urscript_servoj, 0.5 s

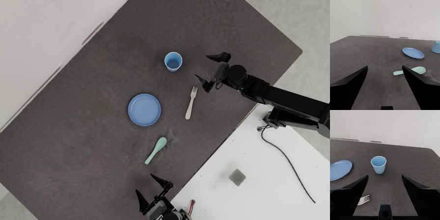R joints 11 76 36 13 1 -1, 389 -231 135, 87 14 -47, 17 -98 2, 88. L joints -9 0 0 -16 -5 -5, 231 283 96, 96 -5 -27, -3 -100 6, 88. Camera 340 51 1092, 4 -5 -100, -73 -68 0
servoj([0.1907, 1.3239, 0.6275, 0.2208, 0.0191, -0.0139]) # right
rq_move(0) # right
servoj([-0.1653, 0.0009, -0.0005, -0.2711, -0.0949, -0.0822]) # left
rq_move(0) # left

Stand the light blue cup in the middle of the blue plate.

servoj([0.2439, 1.7225, 0.9642, 0.1600, 0.0117, -0.0051]) # right
